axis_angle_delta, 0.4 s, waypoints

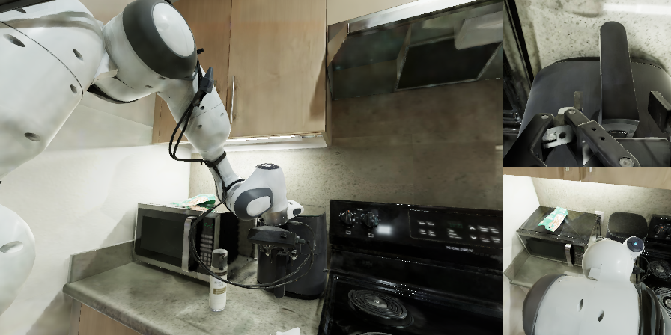R 671 -146 137, 44 -4 -90, 2 100 -3, 67. Camera -25 -306 391, 92 38 8, 37 -93 4

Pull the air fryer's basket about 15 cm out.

position: 0.6 0.0 -2.1; rotation: 0.82 0.25 -0.52 2.2; gripper: 6.6
